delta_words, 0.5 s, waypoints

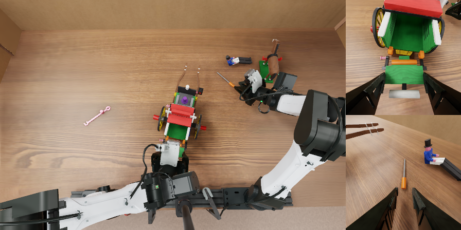R 281 760 389, -59 54 61, 71 -1 70, 31. L -2 711 96, 16 71 68, 99 -10 -12, 75. Camera 791, 0 95 32, 100 0 0

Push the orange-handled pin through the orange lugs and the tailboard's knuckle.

R left 14 down 17 away 11 tipnear 2 cw 1 open 1 L right 0 close 41
